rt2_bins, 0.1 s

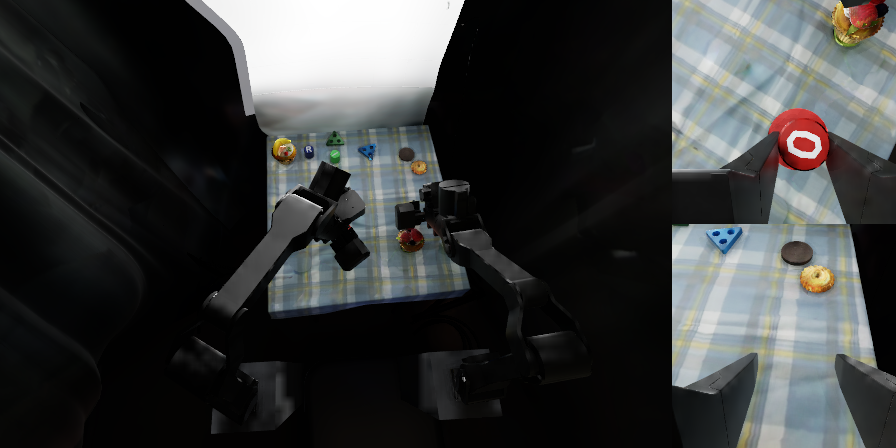R 423 -206 71, 72 7 -69, 10 -99 0, 50. L 330 8 146, 21 -35 -91, -86 -51 0, 25. Camera 51 33 875, 38 -1 -93, -5 -100 -1

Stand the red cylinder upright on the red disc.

0 128 128 128 128 128 128 107 128 128 128 128 128 128 133
